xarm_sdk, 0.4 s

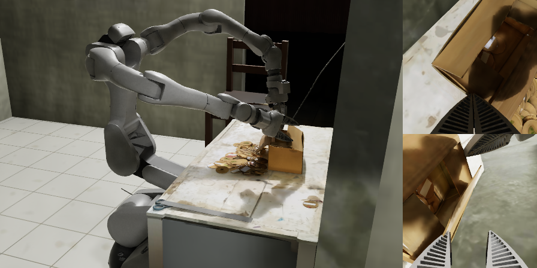R 715 117 164, 54 72 -44, 27 35 90, 59. L 633 311 112, 23 -26 -94, -75 -66 0, 0. Camera 959 -1667 796, -32 88 -34, 94 34 0
right.set_servo_cartesian([715.3, 116.7, 163.8, 116.1, -0.3, 143.2])
right.set_gripper_position(418)
left.set_servo_cartesian([633.4, 311.0, 112.3, -179.8, -20.1, -48.4])
left.set_gripper_position(0)

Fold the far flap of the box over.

right.set_servo_cartesian([704.2, 134.2, 156.3, 120.2, 0.0, 142.1])
right.set_gripper_position(427)
left.set_servo_cartesian([631.5, 309.2, 108.3, -180.1, -20.0, -48.3])
